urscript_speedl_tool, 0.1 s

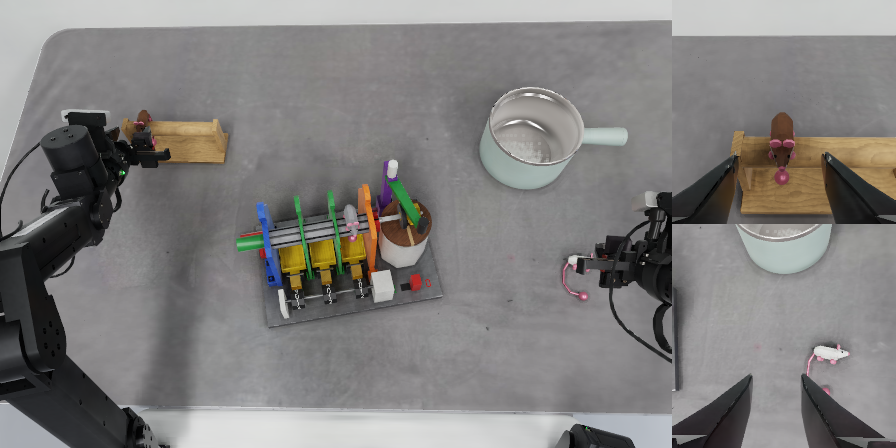R 333 652 253, -10 80 59, 99 12 0, 27. L -366 751 514, 2 48 88, 100 -1 -2, 46. Camera 866, -3 91 41, 100 3 0

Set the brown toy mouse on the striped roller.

speedl(in_tool([0.000, 0.000, 0.000, 0.00, 0.00, 0.00]), a=5) # right
rq_move(177) # right
speedl(in_tool([0.004, -0.001, 0.000, 0.00, 0.00, 0.00]), a=5) # left
rq_move(118) # left
